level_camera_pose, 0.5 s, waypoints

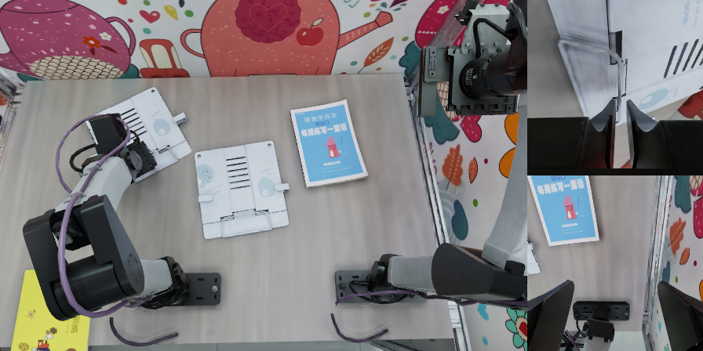R 302 491 304, -1 88 48, 100 0 2, 87. L -298 769 340, -25 88 40, -45 -47 76, 11. Camera 810, -1 94 35, 100 1 0
R575623326499588548600500502087 L425692335475588540455453576011

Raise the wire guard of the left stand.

L425693336475587541455451575011
